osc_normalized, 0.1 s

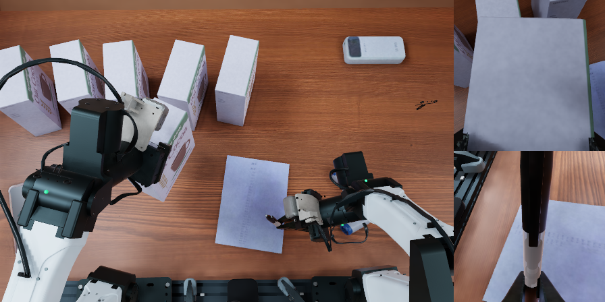R 143 -89 69, -14 83 -53, 99 10 -10, 10. L 262 160 265, 54 -28 -79, -45 -89 1, 61. Camera 33 26 911, 31 0 -95, -1 -100 -1

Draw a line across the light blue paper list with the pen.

[0.026, 0.012, 0.012, -0.124, 0.049, -0.103, 0.99, 0.000, 0.000, 0.000, 0.000, 0.000, 0.000, 0.59]
